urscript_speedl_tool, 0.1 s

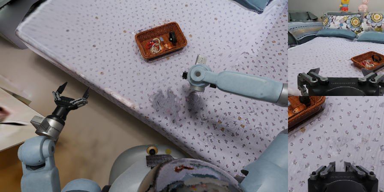R 251 846 404, 11 91 41, 96 1 -27, 22. L -286 662 283, 25 26 93, 97 -3 -25, 104. Camera 926, 0 94 33, 100 0 0

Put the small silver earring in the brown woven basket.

speedl(in_tool([-0.085, 0.113, -0.014, -0.07, -0.04, 0.21]), a=5) # right
rq_move(200) # right
speedl(in_tool([0.000, 0.000, 0.000, 0.00, 0.00, 0.00]), a=5) # left
rq_move(0) # left
